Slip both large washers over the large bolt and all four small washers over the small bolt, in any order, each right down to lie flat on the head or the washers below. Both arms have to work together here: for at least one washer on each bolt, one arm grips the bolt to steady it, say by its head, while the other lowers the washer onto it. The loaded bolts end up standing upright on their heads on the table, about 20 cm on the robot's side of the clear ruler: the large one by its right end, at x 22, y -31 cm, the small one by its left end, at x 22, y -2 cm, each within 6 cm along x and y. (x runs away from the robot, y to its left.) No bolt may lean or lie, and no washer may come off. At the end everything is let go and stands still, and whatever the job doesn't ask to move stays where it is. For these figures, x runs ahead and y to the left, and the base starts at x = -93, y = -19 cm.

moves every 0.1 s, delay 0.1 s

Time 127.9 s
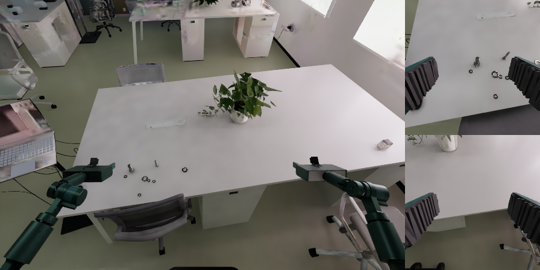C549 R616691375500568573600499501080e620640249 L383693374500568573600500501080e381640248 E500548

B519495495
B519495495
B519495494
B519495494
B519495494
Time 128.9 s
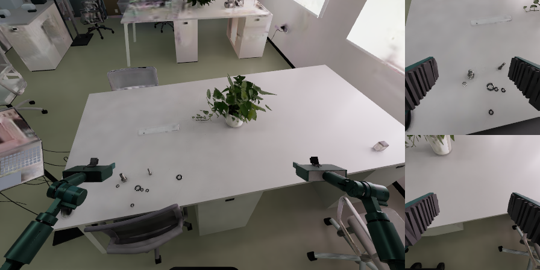C548 R622693375501568573600499499080e623642249 L388694379501568573600500499080e385642253 E500548

B519495494
B519495494
B520495494
B520495494
B520495494
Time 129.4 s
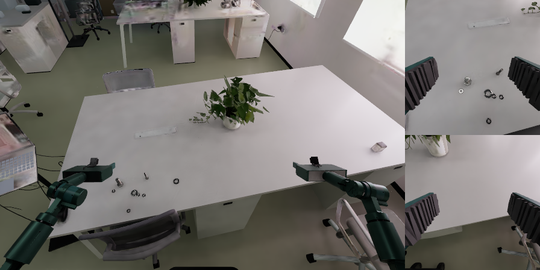C548 R617691377500568573600499502080e621640251 L383693376499568573600500501080e383640250 E500548

B519495494
B519495495
B519494495
B519494494
B519494494
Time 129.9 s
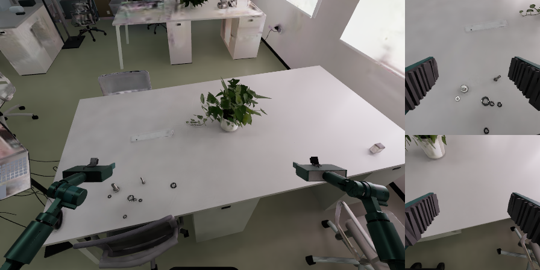C549 R616693373500568573600499500080e619642247 L383695374500568573600500500080e381642248 E500548

B519495494
B519495494
B519495494
B519495494
B520495495
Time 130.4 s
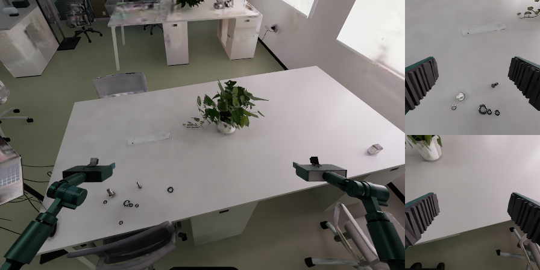C548 R616692378499568573600499502080e621641252 L383694376499568573600500501080e383641250 E500548

B520495494
B520495494
B519495494
B519495494
B519495494
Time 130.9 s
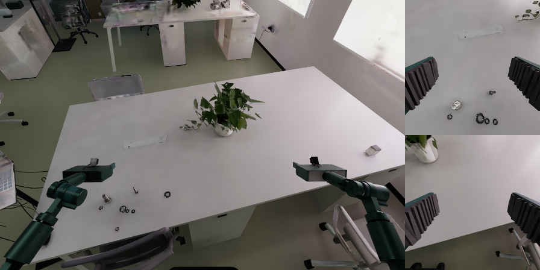C549 R619693373500568573600499501080e621643247 L385695374500568573600500500080e383643248 E500548

B519495495
B519494495
B519494494
B519494494
B519495494
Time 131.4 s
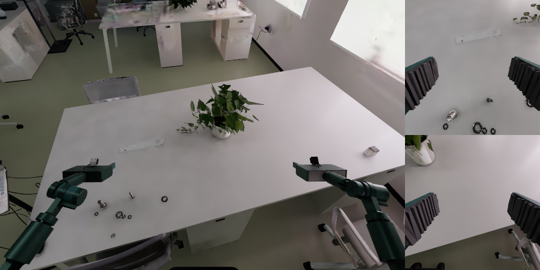C549 R619695378500568573600499501080e622645252 L386697378500568573600500500080e384644252 E500548

B519495494
B519495495
B519495494
B520495494
B520495494
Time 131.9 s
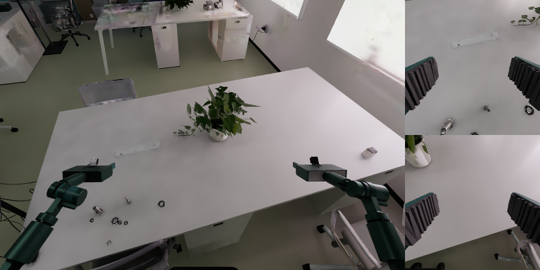C548 R621689375499568573600499503080e627639249 L388691371499568573600500502080e389638245 E500548

B520495494
B519495494
B519495494
B519495495
B519495495
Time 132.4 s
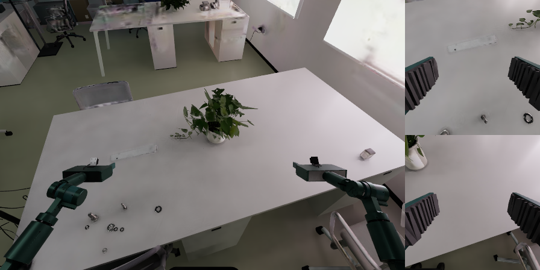C548 R617689375500568573600499501080e620639249 L383691376500568573600500500080e381639250 E500548

B519495494
B519495494
B519495494
B519495494
B519495495
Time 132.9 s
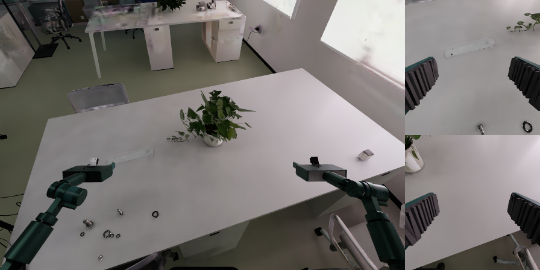C549 R618692374500568573600499501080e621642249 L385694374500568573600500501080e383642248 E500548

B519495495
B515496496
B510497497
B506498499
hold
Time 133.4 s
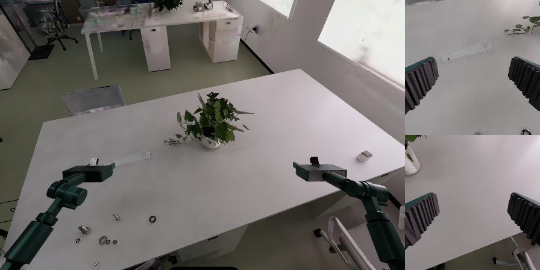C548 R616694376500568573600499501080e619643250 L382696375500568573600500501080e381643249 E500548

hold
hold
hold
R489498497501497501476 L494500490498505502460
R477496493503494502476 L488500481495510503460
R462496488505491503484 L479500469492516505469
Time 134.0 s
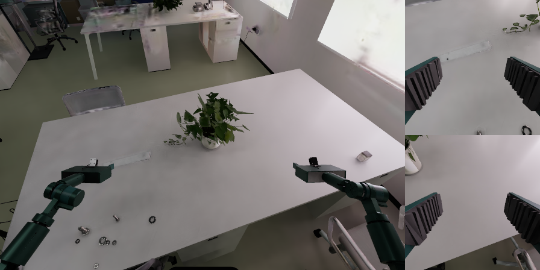C548 R619692374498567574600500503067e625642248 L388694373503569572600501495065e381640249 E500548

R452495486506489504494 L473499462490521506480
R445494483506487504500 L469500455488524507491
R442493482507486504500 L467498453488525508500
R440493482507485505500 L467498451488526508500
R440493481507485505500 L467498451487526508500
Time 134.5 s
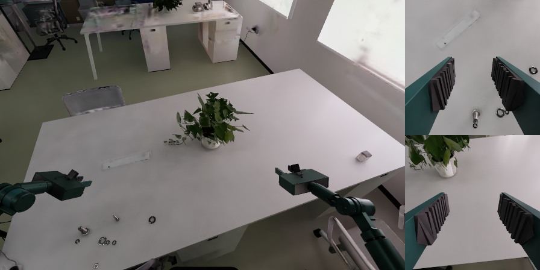C548 R591689366476557578596505526056e629641240 L373693352520583552588508454041e346624244 E500548

R441492482508486505500 L466498451487526508500
R441493482507486505500 L466498451488525508500
R441493482507485505500 L468498454489523508500
R441491482508485505500 L471498457489522507500
R441492482508485504500 L477498468491518505500
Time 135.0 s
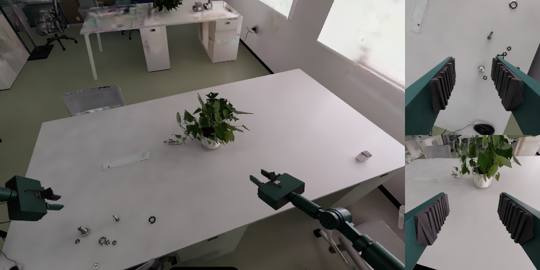C548 R559685356450542575585509552056e638638245 L358692327525594522556505417040e324601245 E500548

R440492483507486504500 L483499476493513504500
R441491483507486505500 L492500488497506502500
R440491483508485505500 L497500497
R441491484508485504500
R440490483508485504500
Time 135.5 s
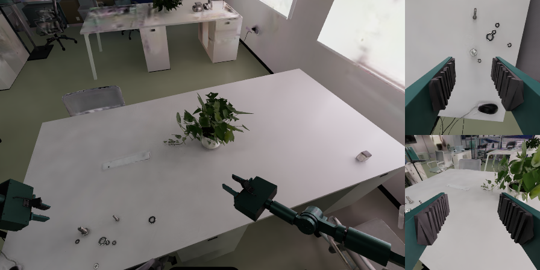C548 R528681347428528563567507574056e640634267 L352692318522597510541500409040e320594247 E500548

R443490484508486505500
R446490485508487505500
R458492488506490503500
R467494490504492502500
R483497495502496501500
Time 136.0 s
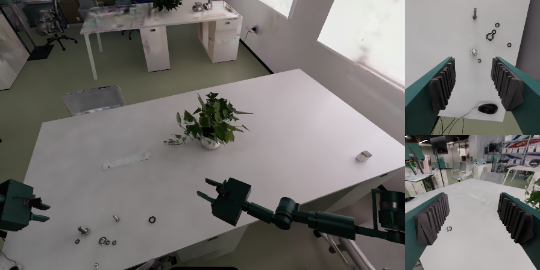C548 R502678340414516549550501587056e627631286 L352692318522597510541500409040e320594247 E500548

R496498499
hold
hold
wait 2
R500507500e499507501 L500507499e500507500
R500514500e499514501 L500514500e500514500
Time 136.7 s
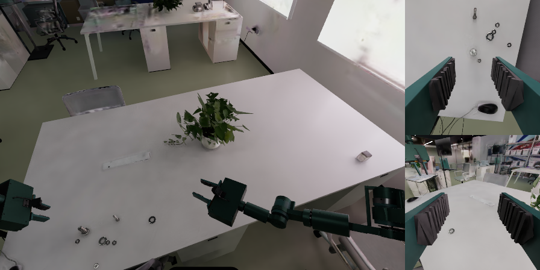C548 R499677339413515547547501588056e624630288 L352692318522597510541500409040e320594247 E500548

R500518501e499518501 L500518500e500518501
R500518500e499518500 L500517500e500518501
R500518500e499518500 L500517500e500518500
R500518500e499518500 L500518500e500518501
R500518500e499518500 L500518500e500518501
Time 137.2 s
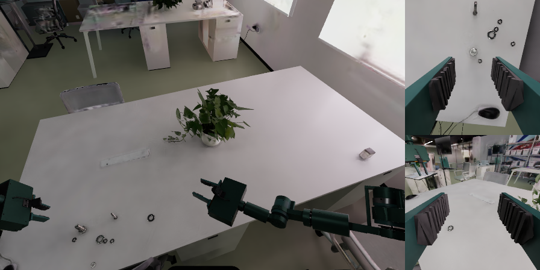C548 R496673341412515546547500588056e621627291 L348689319522597511542500409040e318591247 E500548

R500518500e500518500 L500518500e500518501
R500517500e500518500 L500518500e500518501
R500518500e500518500 L500518500e500518500
R500518500e499518500 L500517500e500519500
R500518500e500518501 L500518500e500519500
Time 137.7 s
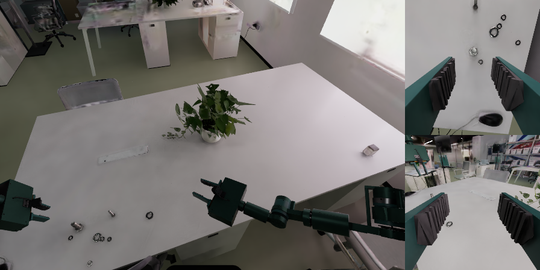C549 R494677337413515547548500588056e620631286 L347693317522597510542500409040e316595245 E500548

R500518500e500518501 L500518500e500518501
R500518500e499518500 L500518500e500518501
R500517500e499518500 L500518500e500518501
R500517500e500518500 L500518500e500518501
R500518500e499519500 L500518500e500518500
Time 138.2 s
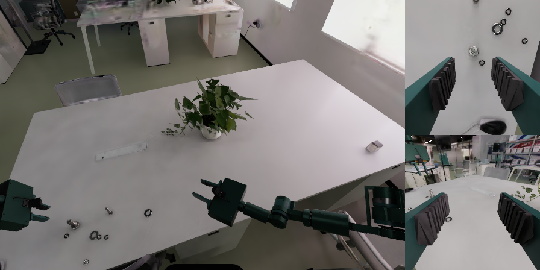C549 R493680336413515547548500588056e618634285 L346695317522597510541500409040e314598245 E500548

R500518500e499518500 L500517500e500518500
R500518500e499518500 L500517500e500518500
R500518500e500518500 L500518500e500518501
R500518500e500519500 L500518500e500518501
R500518500e500518500 L500518500e500518500
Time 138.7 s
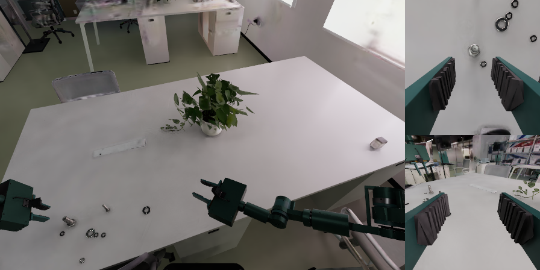C549 R492676338413515546547500588056e617630288 L344692317522597511542500409040e313594245 E500548

R500518500e499518501 L500518500e500519500
R500518500e500518501 L500518500e500518500
R500517501e499518500 L500518500e500518501
R500517500e499518500 L500518500e500518500
R500512500e499512500 L500512500e500512500
